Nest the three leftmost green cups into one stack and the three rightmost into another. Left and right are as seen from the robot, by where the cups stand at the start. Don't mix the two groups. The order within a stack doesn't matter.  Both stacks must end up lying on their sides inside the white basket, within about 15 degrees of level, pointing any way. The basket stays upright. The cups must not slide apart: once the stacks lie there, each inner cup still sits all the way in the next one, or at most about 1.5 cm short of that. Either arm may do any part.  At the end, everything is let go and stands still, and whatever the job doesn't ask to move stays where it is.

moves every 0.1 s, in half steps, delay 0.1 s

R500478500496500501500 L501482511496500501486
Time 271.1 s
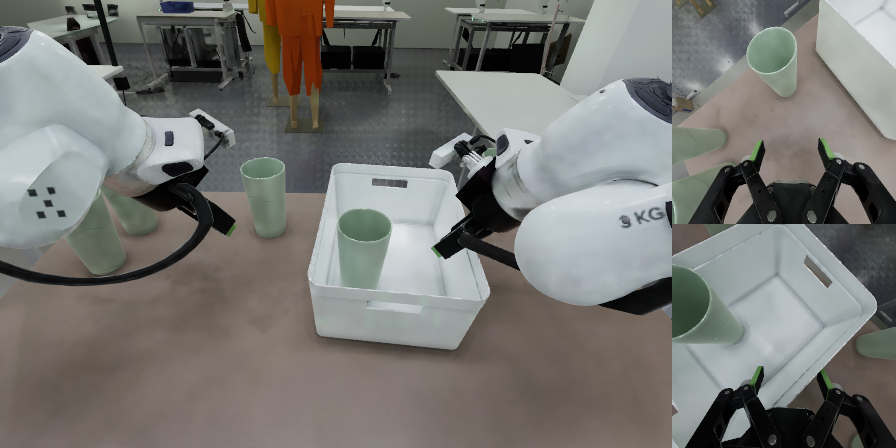C539 R552598366481586547575482564084e602486245 L448591369520586548583511446083e395487244

R500456500494500500500 L504462520494500500486
R488410498484500499479 L511430552485500502460
R476386495477500499479 L516414572479500502469
R428404495470502501460 L522438607470500503467
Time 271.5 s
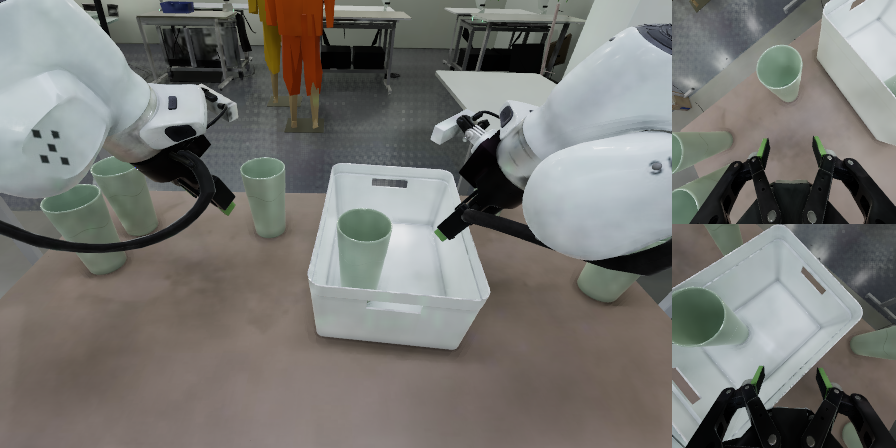C539 R550583365482591538575488565071e603487243 L449579377519590540584507446061e398487251

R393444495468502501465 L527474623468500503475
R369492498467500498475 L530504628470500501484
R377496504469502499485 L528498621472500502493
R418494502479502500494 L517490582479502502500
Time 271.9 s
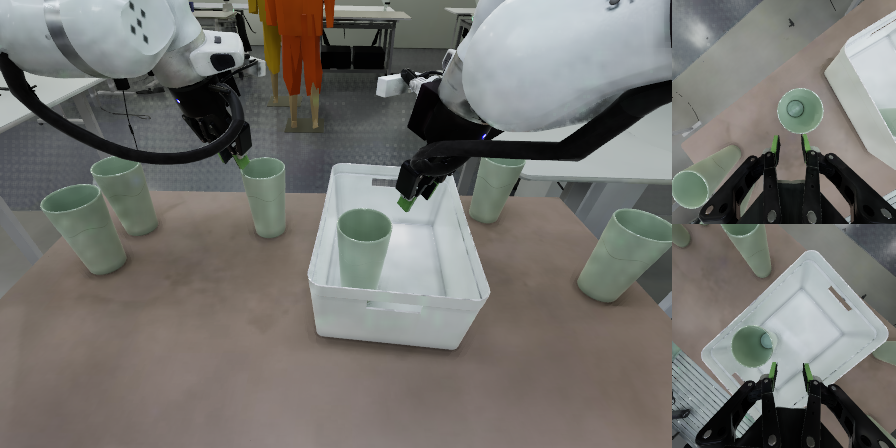C539 R529576364482596520576501565039e600486249 L454577399517596523584498446035e406490272

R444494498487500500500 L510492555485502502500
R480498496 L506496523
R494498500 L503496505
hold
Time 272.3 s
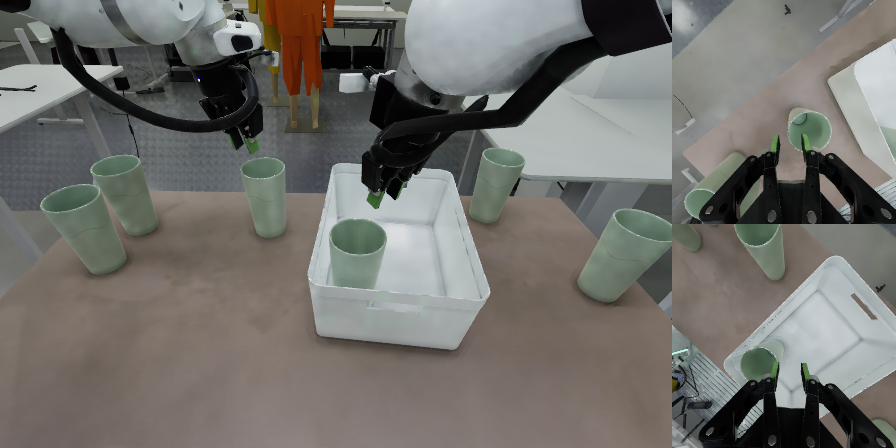C539 R519576364482598512576506565036e595487257 L456576409516598514584494446035e411496286

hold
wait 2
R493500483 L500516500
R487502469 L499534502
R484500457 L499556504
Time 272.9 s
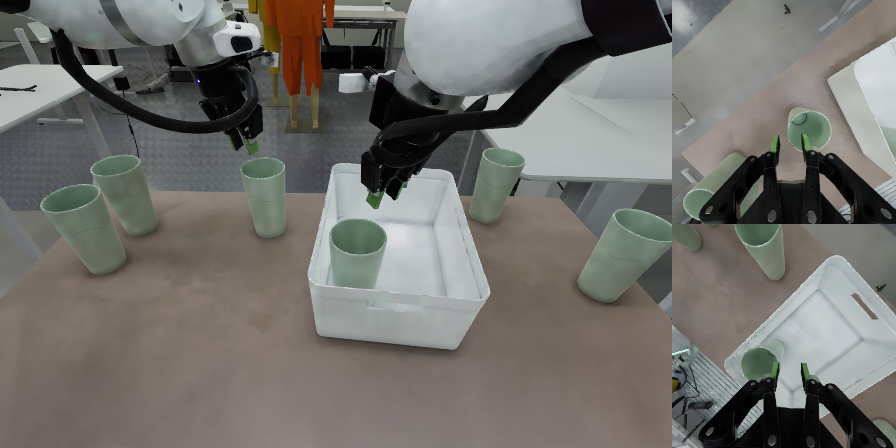C539 R518576362482598512576506565036e595487257 L456578409516598514584494446035e411496286

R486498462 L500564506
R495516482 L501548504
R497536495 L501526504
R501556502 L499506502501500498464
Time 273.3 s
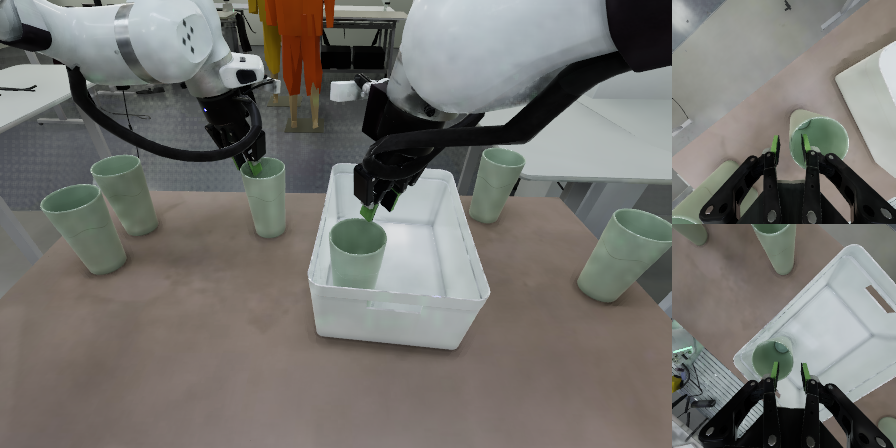C539 R516578356482598512576506565036e596487254 L456589409516598514584494446035e412498289

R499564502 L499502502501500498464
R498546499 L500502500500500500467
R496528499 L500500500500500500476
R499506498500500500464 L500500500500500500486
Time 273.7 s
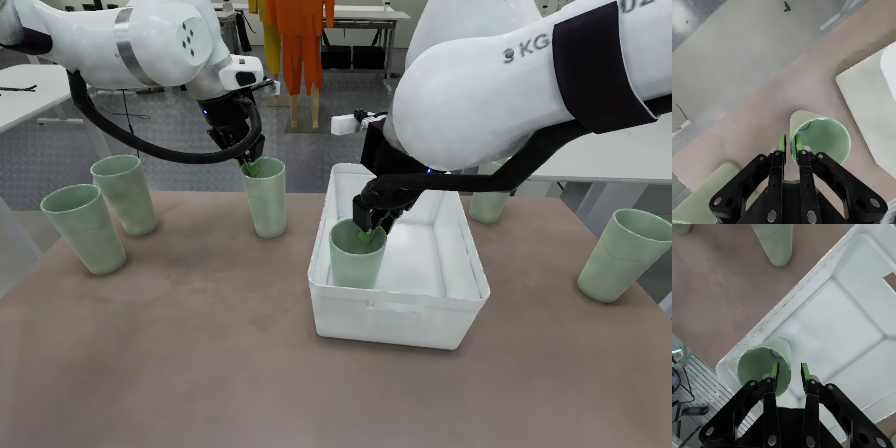C539 R516589357482598512576506564036e594487257 L456589410517598514584493445009e412498289

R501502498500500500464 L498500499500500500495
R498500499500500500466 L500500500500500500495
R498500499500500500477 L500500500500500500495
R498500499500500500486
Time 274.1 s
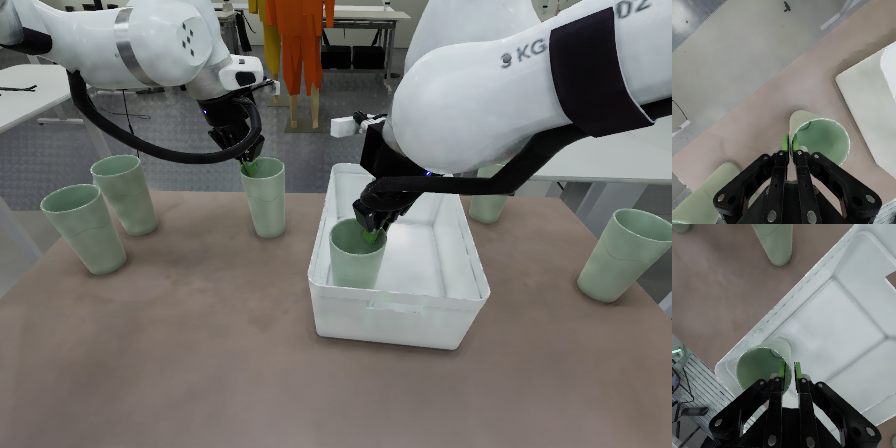C539 R516589357482598512576506564010e594487257 L456589410517598514584493446005e412498289

hold
hold
R501480498500502500500 L498480499500496500495
R502458499500504500496 L496462499
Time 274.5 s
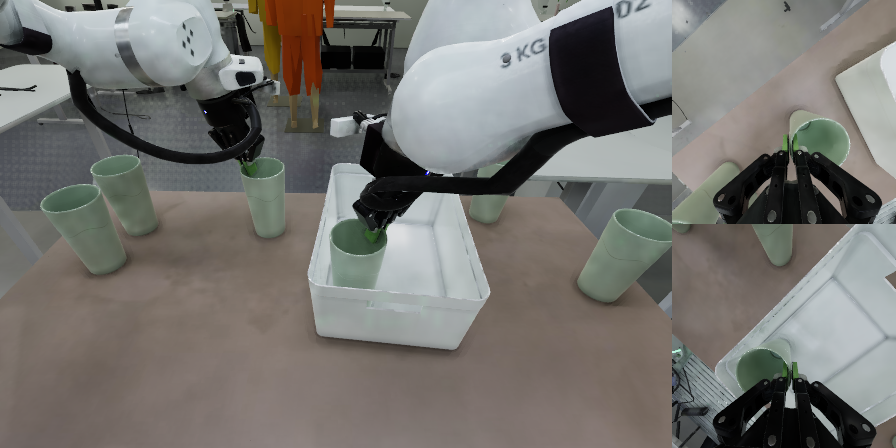C539 R516589357482598512576506564005e595487257 L456589410517598514584493446005e411497288

R505410497500508500496 L469426493500482500495
R507380496500512500496 L440410490499468502495
R508366494501514498496 L412410486499462502495
R508372494499514498496 L409424483499460502495
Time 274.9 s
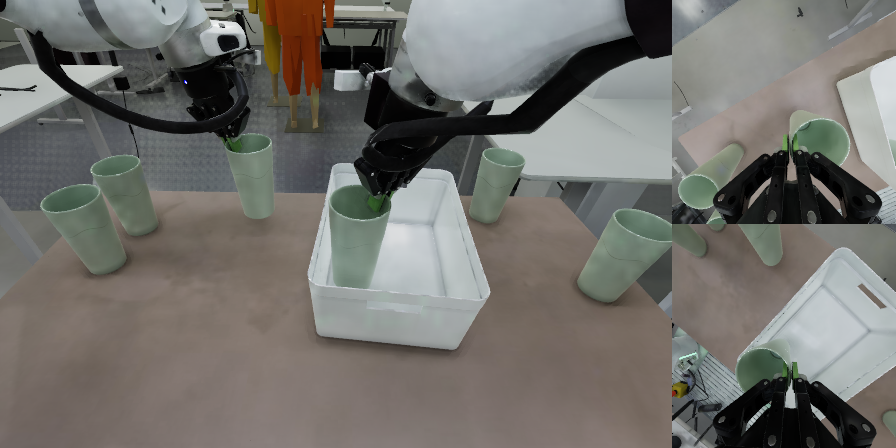C539 R516570356482597513581507559005e597487252 L448574408515597517592493461005e408494282

R531390516499516498496 L407434484499458502495
R556400536501518498496 L409430485499456502495
R588444560501518498496 L409426483499456502495
R598476570500516500496 L408426487499458502495
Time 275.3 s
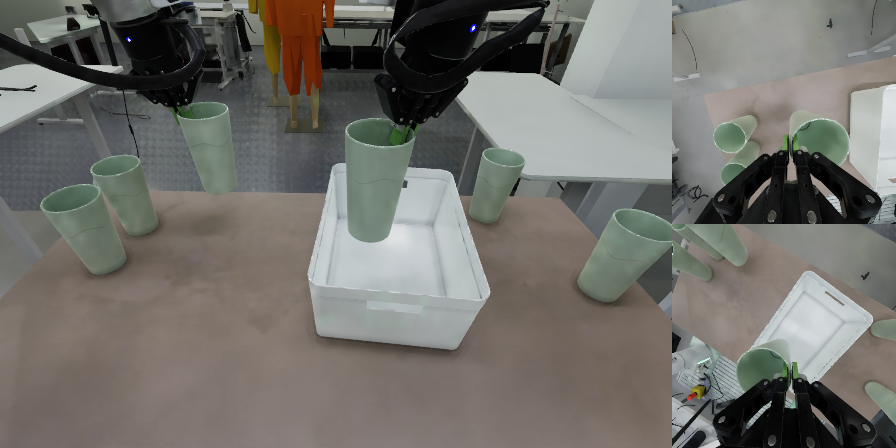C539 R524548361485598515587506548005e599486249 L428559405509598520599493491005e402490274

R606498578500516500496 L406432486499458502495
R603492580500516500496 L404436487499456502495
R601488575501516498496 L396456485499456502495
R603490573501514498496 L390472485499456502495
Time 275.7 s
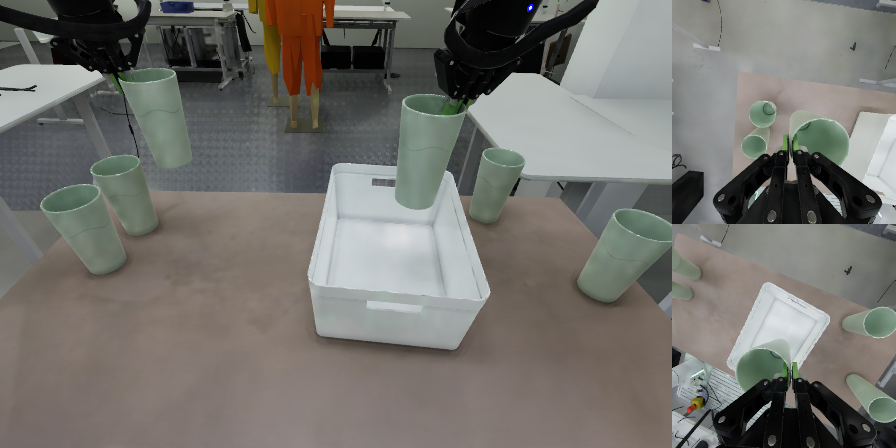C539 R546546377486598517593507537005e600487253 L408545402502598522597493524005e399489268

R604492576500514500496 L391490488499456502495
R603490575500516500496 L397496487499458502495
R601488575500516500496 L430500491500472500495
R599490574500514500496 L454500494500484500495
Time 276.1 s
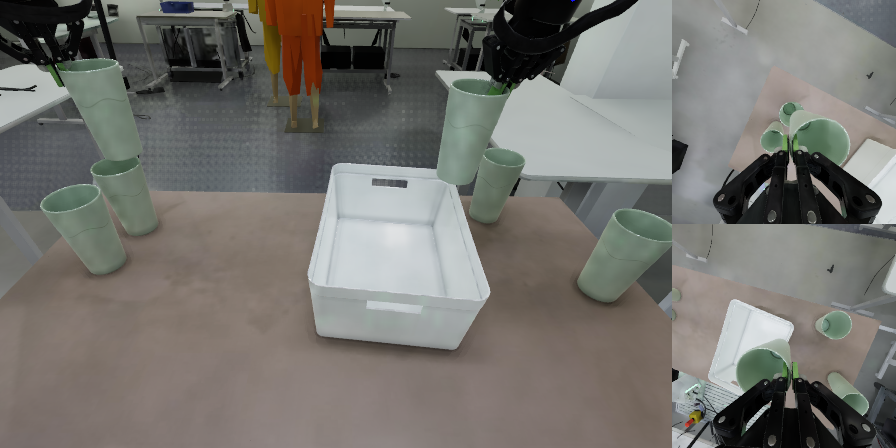C539 R568545392489598519597506525005e600488262 L386543400495598521585494552005e396488266

R603492575500514500496 L486500498502492501495
R602494577499516502496
R597494573499516502496
R592496570500514500496
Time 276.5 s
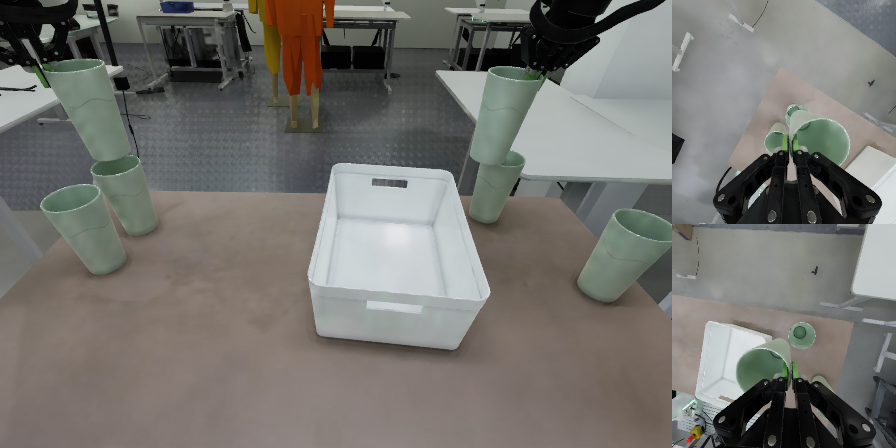C539 R592544410491598520599507511005e601491276 L383543399494598521583493556005e395488265

R565494549500508500496
R541496531498504499496
R514494510
R505494504
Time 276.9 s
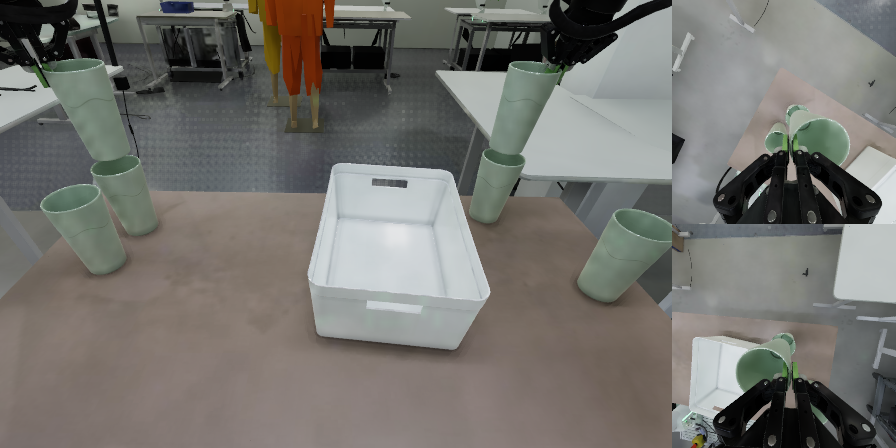C539 R602544418493598520600506507005e602495284 L383543399493597521583493556005e395488265

R501496498
R501496498
R501496498
R501496498
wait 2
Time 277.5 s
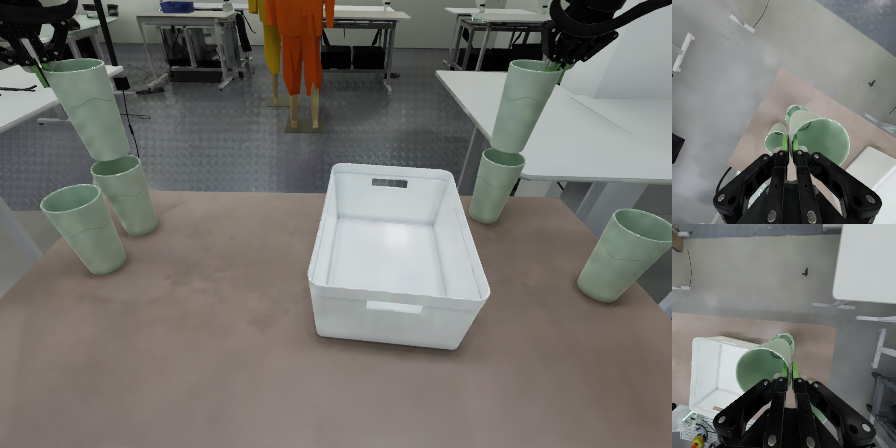C539 R602543418493598520600506507005e602495285 L383543399493597521582493556005e395488265

hold
R503520503 L496520501
R506540508 L493540502
R506582508 L495584503
R503608505 L499610504
R499612502 L499614502
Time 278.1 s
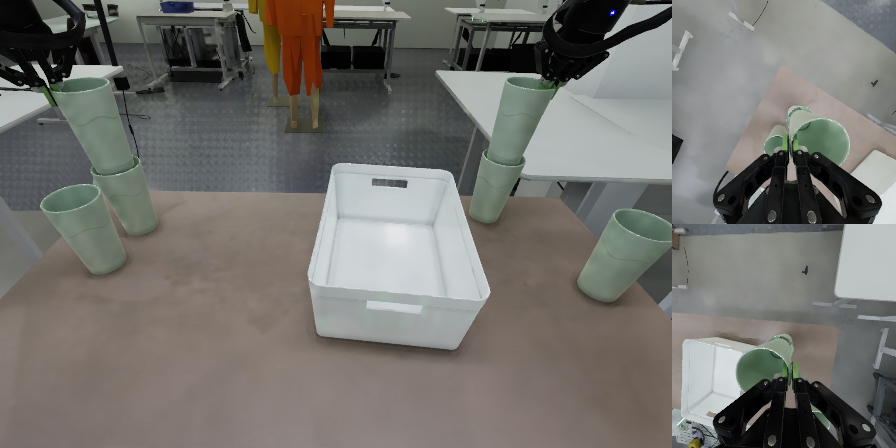C539 R603555419493598519600506507005e602495285 L382554399493598521582494556005e395488265

R498596501 L499600502
R498570501 L500572500
R499560502 L500560500
R499538502 L498538501
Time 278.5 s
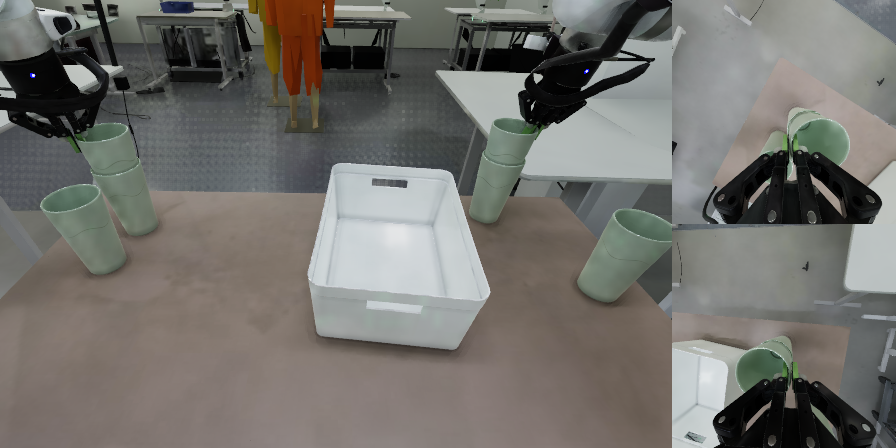C539 R603574418493598519600506507005e601495286 L382573399493598521583494556005e395488267

R499522502 L498524501
R499506502501500502532 L499508502498500499531
R499502502501500502532 L499504502498500499531
R500502500500500500530 L499502502498500499530
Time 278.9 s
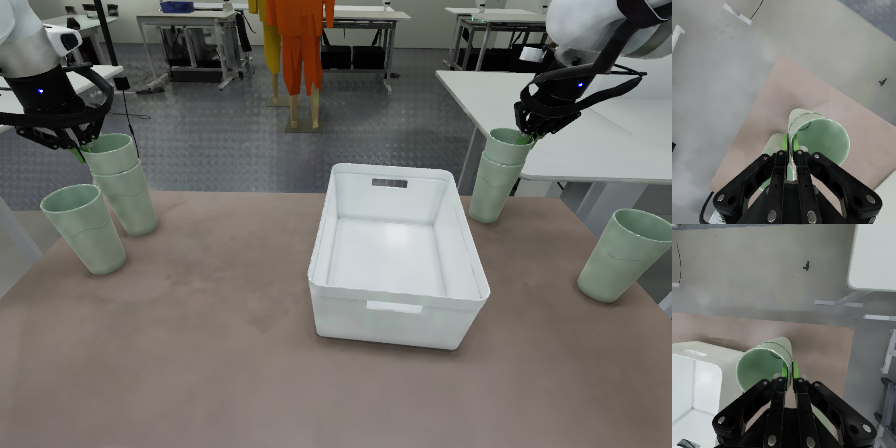C539 R602577419492598520600507507011e601496286 L382577399493598521583494556010e396489268

R500504500501500498520 L500502500501500498521
R500480500501496498511 L501480498500498500512
R501456498 L501458498498494501500
R510432459499486496500 L522434463494482506500
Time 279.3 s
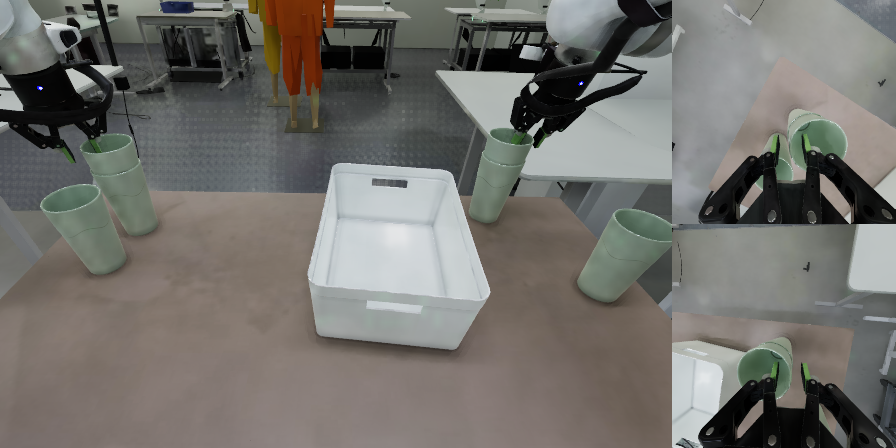C539 R602575419492598520599506508036e602495285 L382575400493597521582494557036e396488267

R520430422500476494500 L543430434491474510500
R529464385502474494500 L554486418490470512500
R531498371502476494500 L544546425488466511500
R534530368502474492500 L522580463491476508500
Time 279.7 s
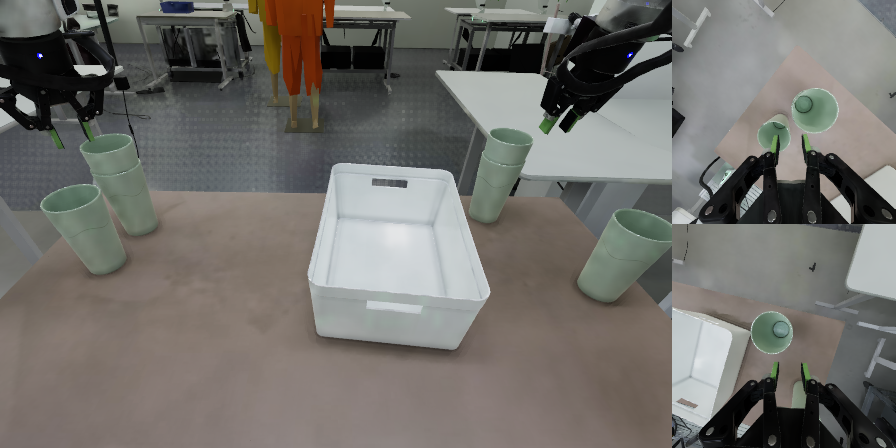C539 R606564402492598519597503524036e604490269 L390567387483598512569503572036e395487259

R532530376504474493500 L509556492496488505500
R532534374504474493500 L495518503
R530536373504474493500 L496508499
R529536379506476494500
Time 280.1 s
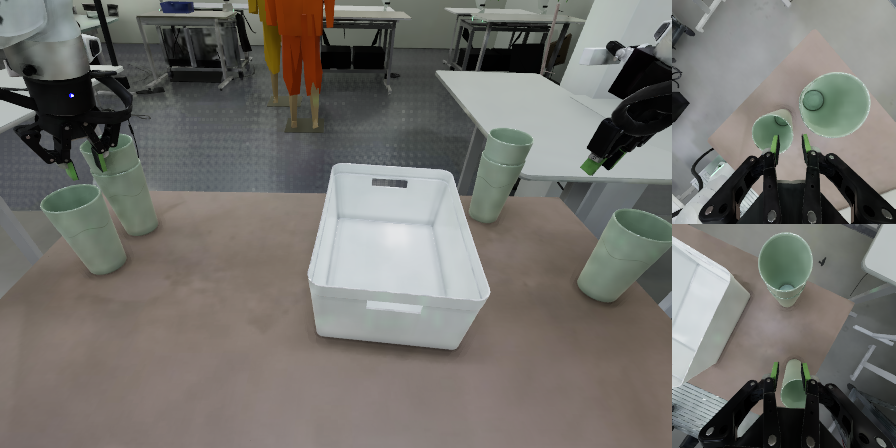C539 R613570375493598519591498542036e607487244 L392576384479598508563507578036e396487261

R529532385506476494500
R521526417504484495500
R514518446501490496500
R507508483
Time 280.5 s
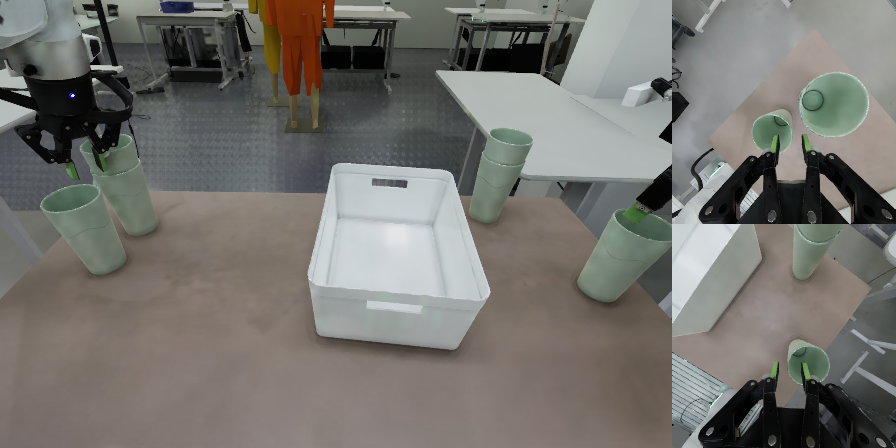C539 R617576355494598521583494555036e609490224 L392576384479598508563507578036e396487261

R503504497
R502500501
hold
R500516500 L500516500
R500534500 L500534500
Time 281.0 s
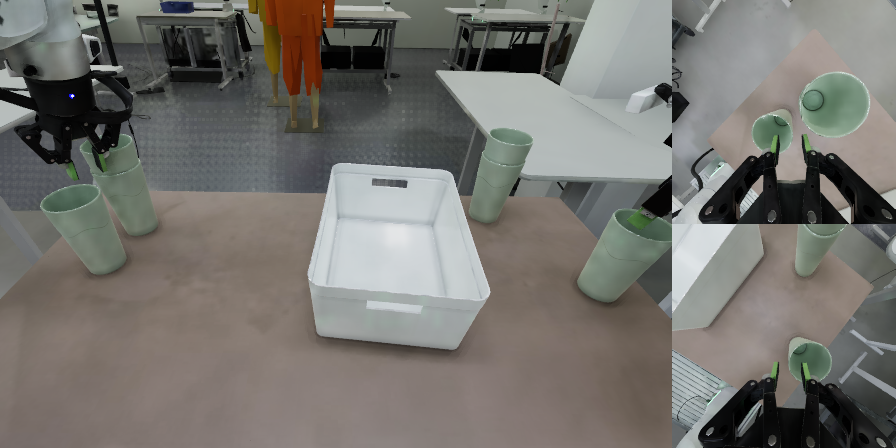C539 R618576353494598521583493556036e609491222 L392577384479598508563507578036e397487261

R502556501 L501556502
R504564501 L501564502
R504548501 L499546502
R501528502 L498526501
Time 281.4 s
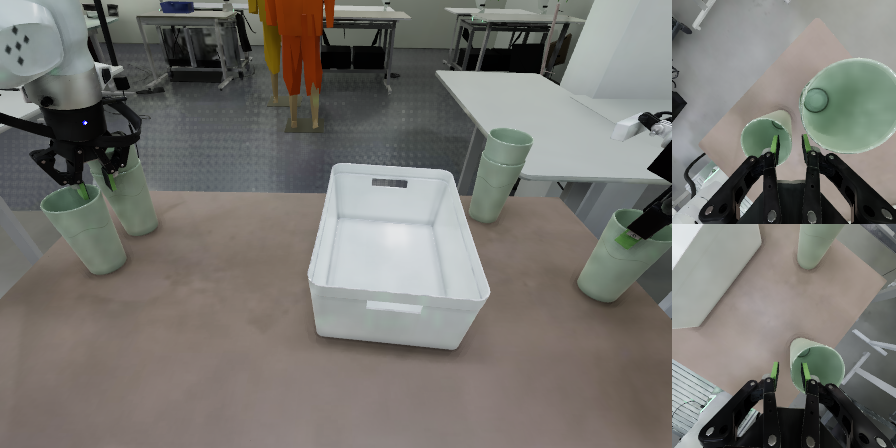C539 R618587353494598521583493556036e609490225 L392587383479598507563507578036e397488264

R501508502502500501464 L498506501500500500464
R501506502500500500464 L500504500500500500464
R499504502500500500466 L501502502500500500466
R499502502500500500476 L499500502502500501476
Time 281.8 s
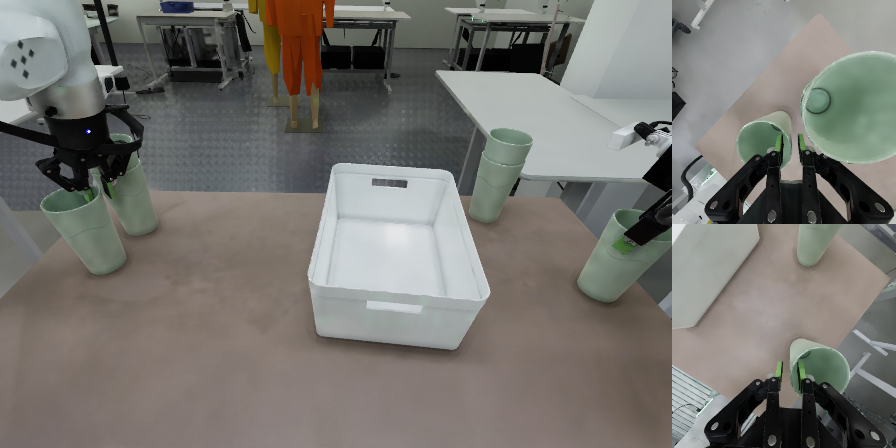C539 R618589353494598521583493556019e609490226 L392589383479598508563507578019e397488264

R499500502500500500486 L499500502500500500485
L500500500500500500494
L500500500500500500495
L500500500500500500495
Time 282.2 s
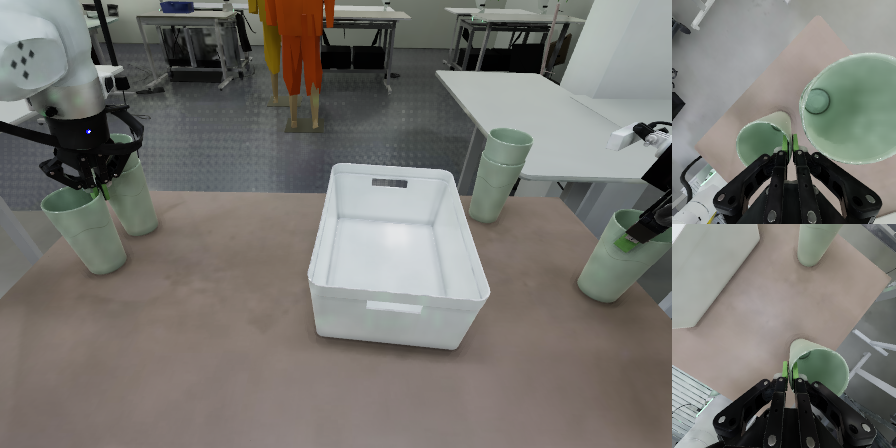C539 R618589353494598521583493556005e609490226 L392589384479597508563507578005e397488264

R499482502 L500482500
R499462502 L500464500
R489424515500494500496 L502420501
R478400531500488500496 L502392501
R467394553500486500496 L503376503
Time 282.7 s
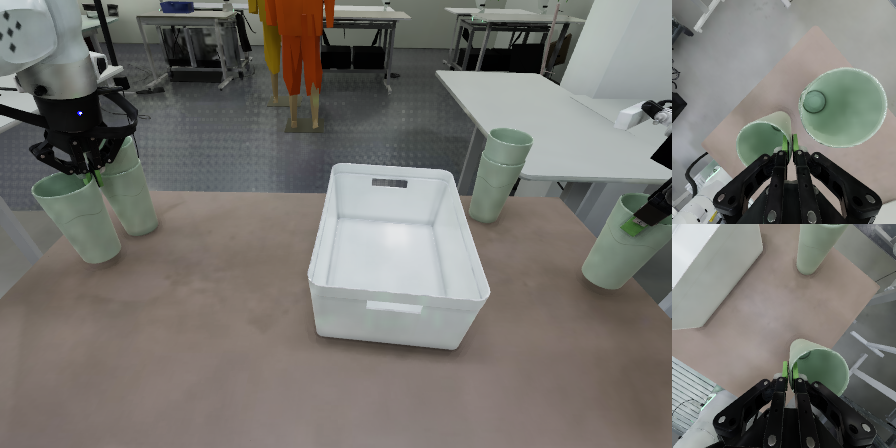C539 R617579355494597521581493558005e609490225 L392579384479597509562507578005e397487262

R466402563498486501496 L503380503
R465410567498484501496 L505384506
R465404567498484499496 L505380506
R466402565500486500496 L505380510
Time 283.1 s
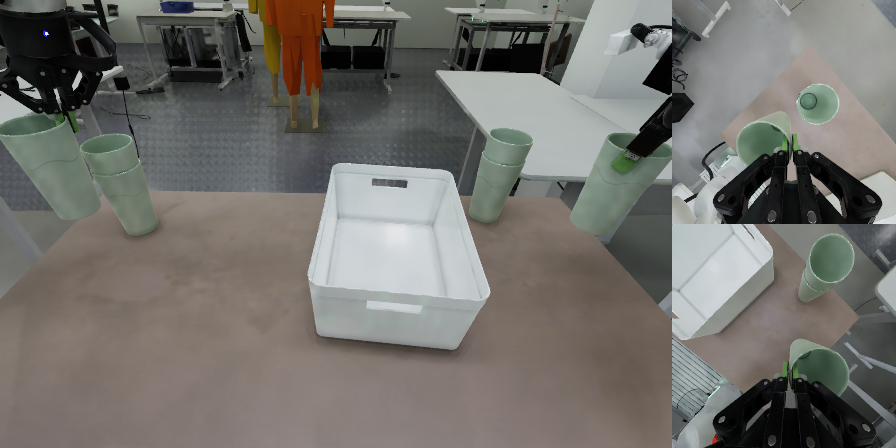C539 R609558368491597520574493567005e610488234 L392554385479597509562507578005e397487260

R464404564498486499496 L505384518
R464408571498484501496 L514416558
R461410574498484499496 L518444593
R455434587500484500496 L522482613
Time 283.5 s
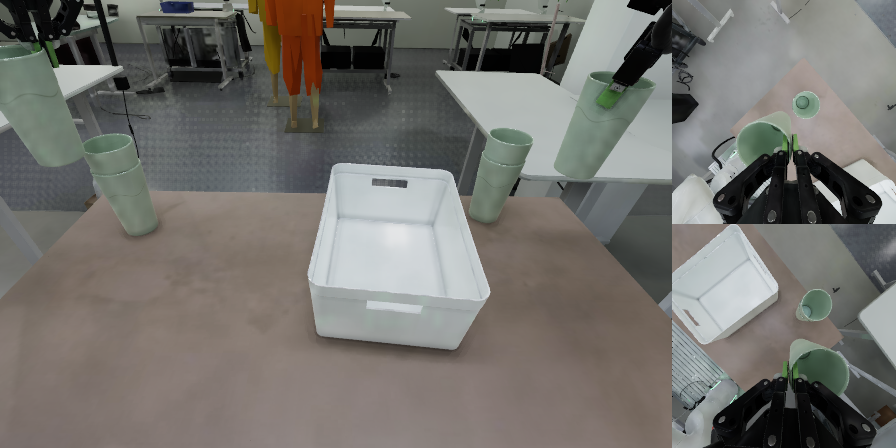C539 R601539382489598519566493575005e607487249 L393533392479597509562506578005e399489269

R448456595498484499496 L519494608
R448484601498484501496 L514492571
R451492598498486501496 L509490545
R468494565500490500496 L505492516
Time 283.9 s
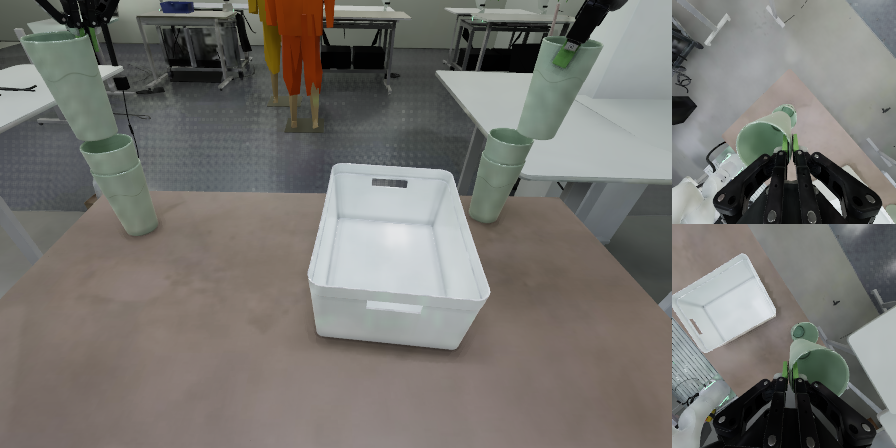C539 R590532401487598517557493582005e602490270 L397532411479597508562507578005e404498291

R480492540 L503494505
R494492513
R499496504
hold
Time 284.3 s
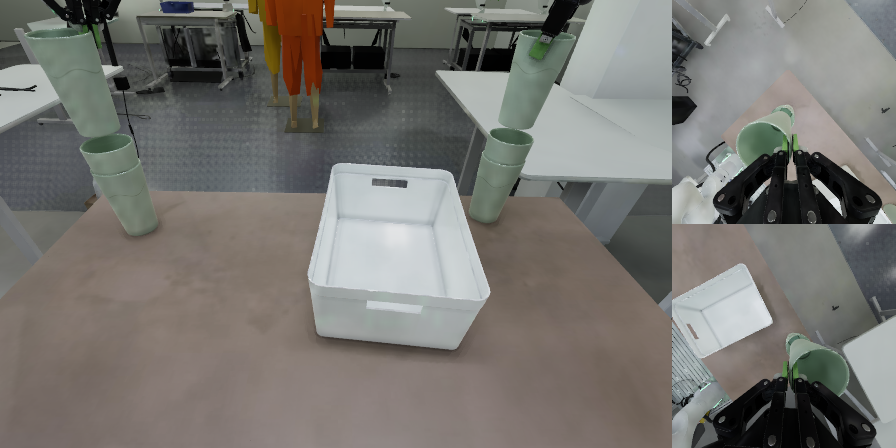C539 R586531409487598517554493584005e599493281 L397531413479597508562507578005e404500294

hold
hold
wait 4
R500520500 L500520500
R500540500 L500540500
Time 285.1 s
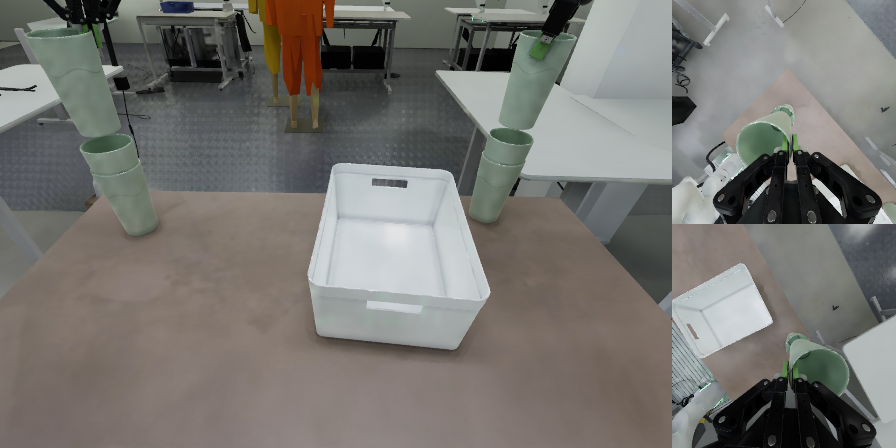C539 R586532409487598517554493584005e599493280 L397532412479597508563507578005e404499293

R498584501 L498584501
R498608501 L496610501
R500614500 L496614501
R502598501 L500598500
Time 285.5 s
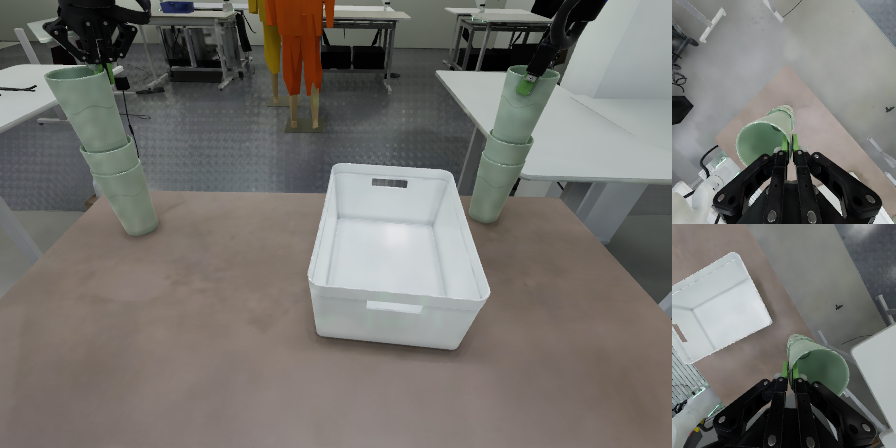C539 R586549409486598516555494584005e600492278 L397549413480598507563507578005e403497289

R501570498 L500570500
R498558499 L501558498
R498536499 L498536499
R500522500 L498522499
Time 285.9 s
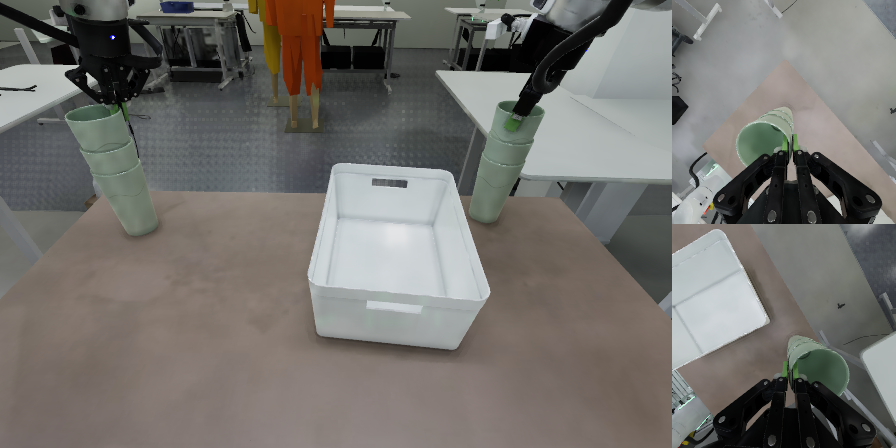C539 R586564409487598517555493583005e599492278 L397564413480598507563507578005e403496288

R499508502500500500532 L500506500500500500531
R499502502500500500532 L500502500500500500531
R499502502500500500530 L500502500500500500530
R499502502500498500520 L500502500500500500521
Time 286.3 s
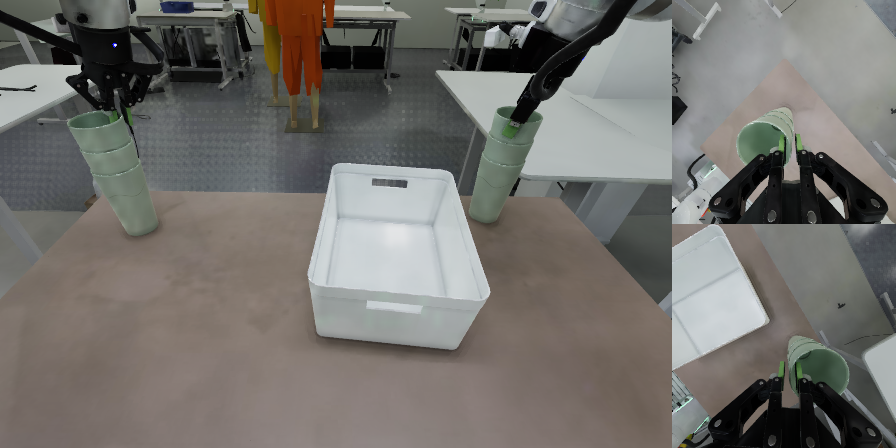C539 R586566408487598517555493583020e600492278 L397566413480598508563507578019e403496287

R499482502501498502513 L500482500501500502514
R499462502503498505505 L500464500503498503505
R524434511509496517509 L499434477512496516509
R545424522513492527507 L495424455521492527507
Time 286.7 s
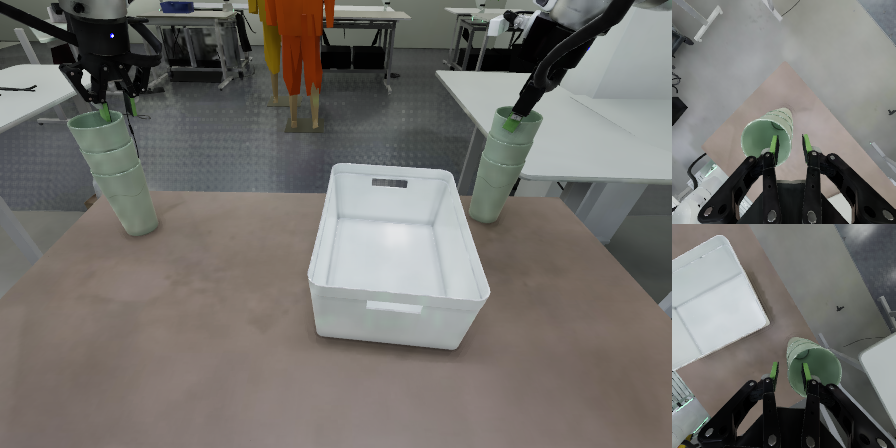C539 R586560409483597519554493584039e600492277 L396560412477597510562507578039e403495285

R585458522518490537515 L528456429529490536516
R599496511519488539510 L552498424530490538511
R603536492521490542520 L580544443530492540536
R594544472521490542512 L585552461528490538527
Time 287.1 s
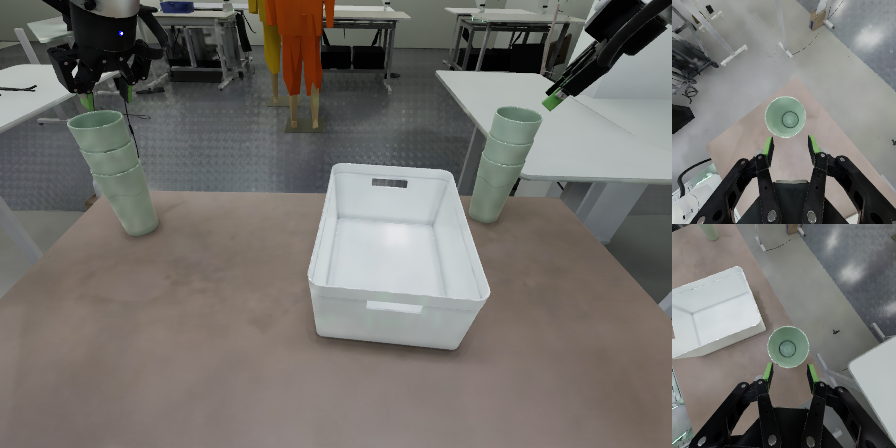C539 R604554412458586529550496586056e606491276 L404553399454585525555506584056e402489269

R554572475521488542527 L551576482528490538526
R525598487520488544517 L519598493527490542517
R498620506519490541516 L496618505526490539508
R490620512517490539508 L495614509524490537500
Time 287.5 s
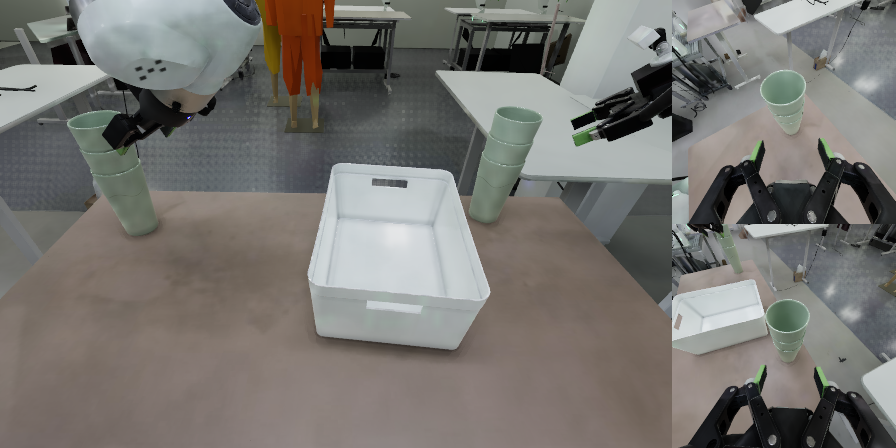C539 R614570408431564535545498589080e611494280 L413571395430563534547504588083e408490271

R478610510517490539500 L484606512522492536500
R473610513516490538500 L475608513521494534500
R463608518513492531500 L463602518517494528500
R455598524511494526500 L458594523513494525500
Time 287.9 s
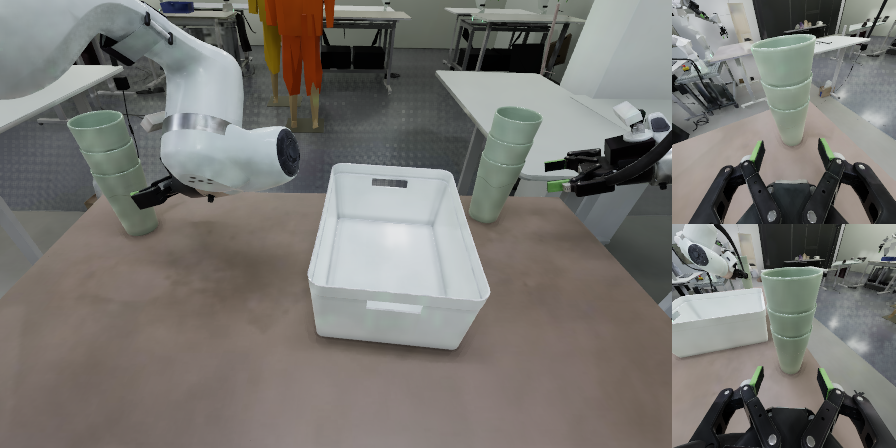C539 R609597410414535536538500592084e617505298 L407597396414535537540501592083e418499288

R461562519507496517500 L468560522510496516500
R477538514505498512500 L483540516507500511500
R496510505 L498508506
hold
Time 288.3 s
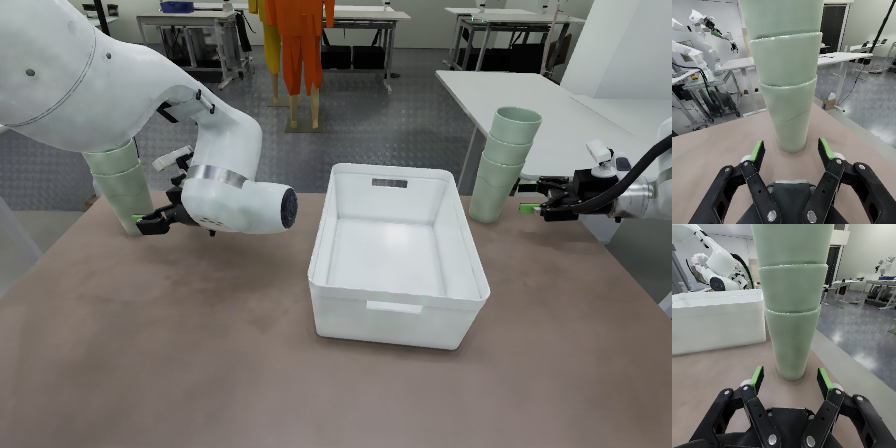C539 R603606412410526536537500593084e620514307 L402606399410526536538500593083e423506297

hold
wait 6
R488504505 L488504507
R476508511 L476508511
R452514521 L452516521
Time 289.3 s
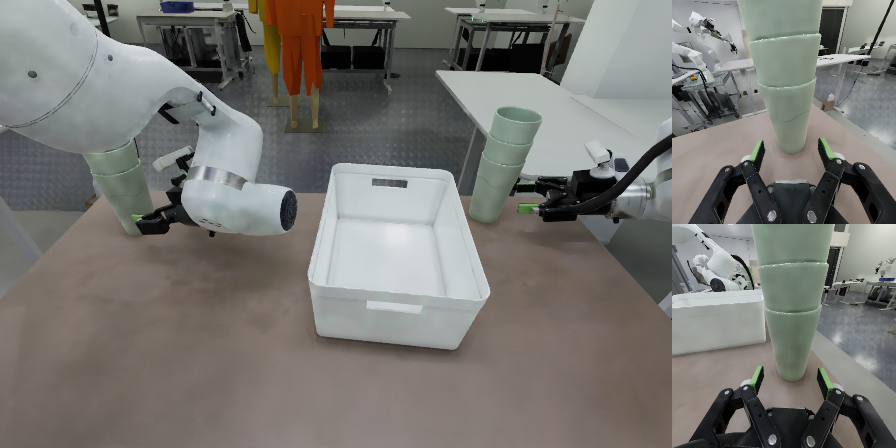C539 R602607413410526535536500593084e620514307 L401606400411525537538500592083e422506297

R439518529 L437522527
R442518526 L440520526
R456514522 L454516521
R477506514 L477506514
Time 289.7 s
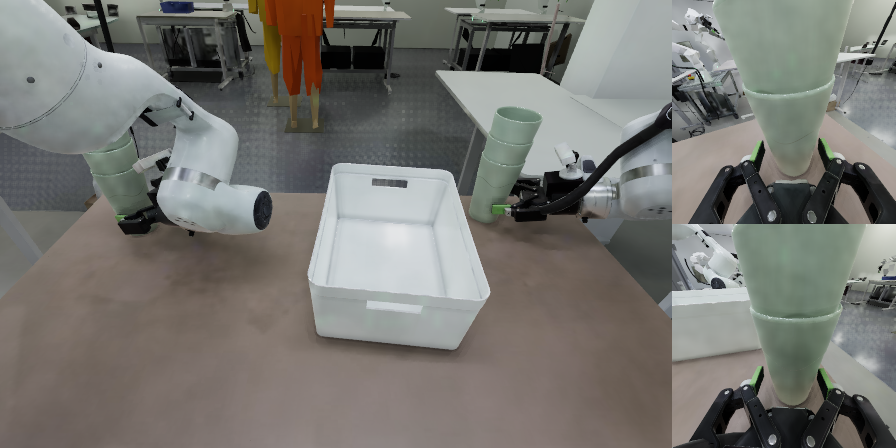C539 R590611417410526535536500593084e616516310 L389610404411526537538500593083e420507300

R487502509 L486504510
R494500506500500500460 L492502506500500500460
R497500503500500500460 L497502503500500500460
R501500502500500500460 L499502502500500500460
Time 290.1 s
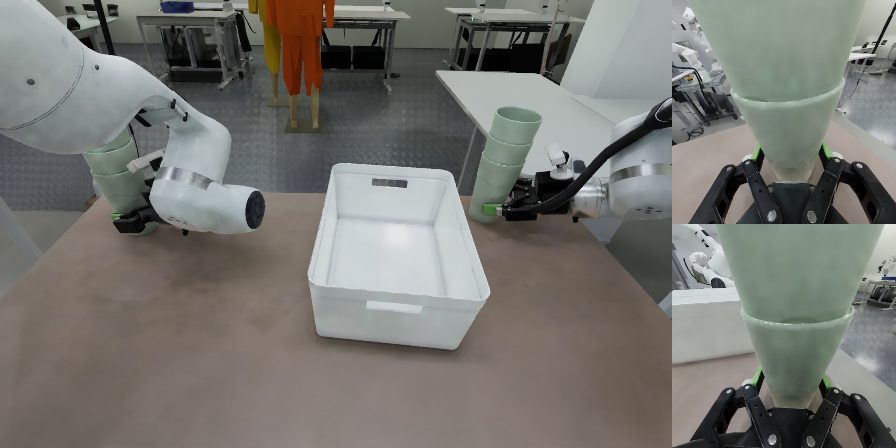C539 R587611419410526535536500593078e615516310 L386611406411526537538500592078e419508301

R500500500500500500460 L499500502500500500460
R500500500500500500460 L499500502500500500460
R500500500500500500460 L499500502500500500460
L502478501
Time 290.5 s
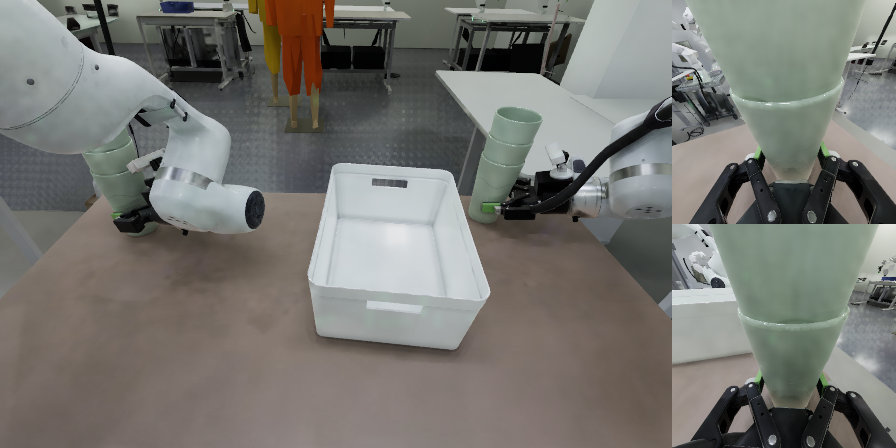C539 R587611419410526535536500593075e615517310 L386611406411526537538500592075e419507300

L504456499
L540426485492510493490
L573416468485516487490
L604428452483524480490
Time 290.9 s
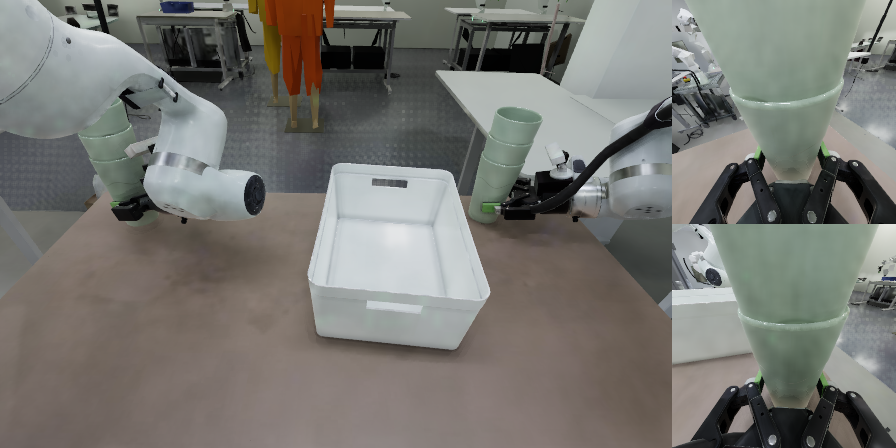C539 R587611419410526535536500593075e615517310 L392602405413530540543502590075e417503295

L607450451481524482490
L612470455477526480490
L612466457479524481490
L614458455479526481490
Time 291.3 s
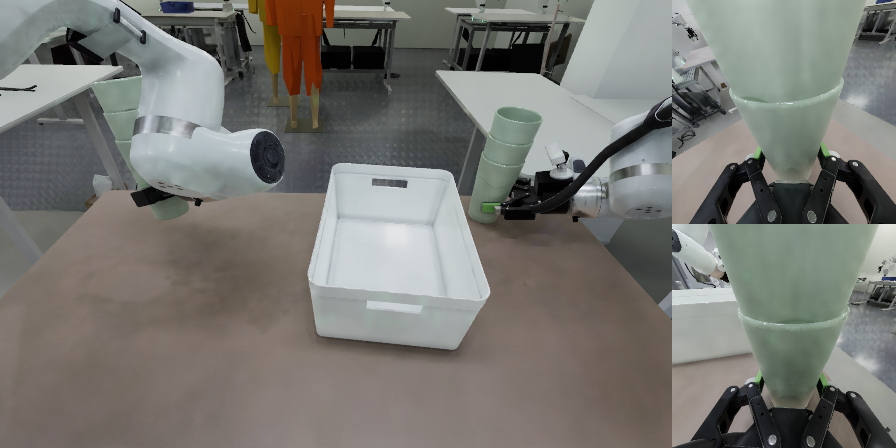C539 R587611419410526535536500593075e615517310 L415592396428548550560507580075e412493278

L609460450476526482490
L611464450473524486490
L612462455472524487490
L614462455472524487490
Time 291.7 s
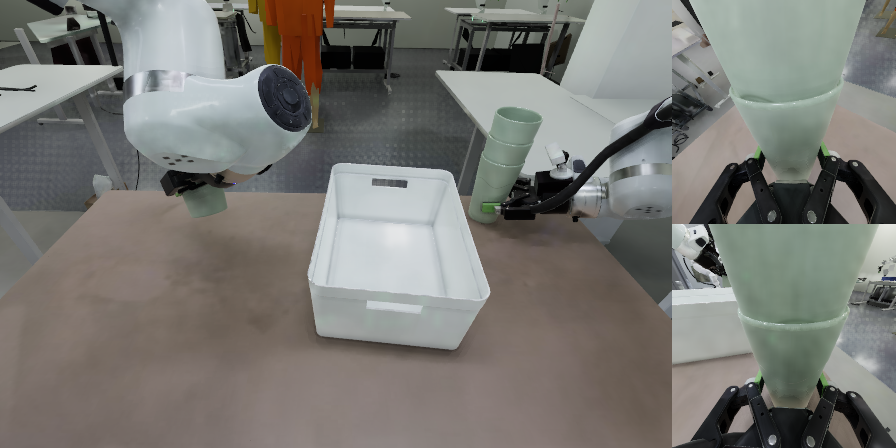C539 R587611419410526535536500593075e615517310 L439584386445565552575511565075e409489267

L614460455472526487490
L613462453472526489490
L615466451471526491490
L618478450470524495490
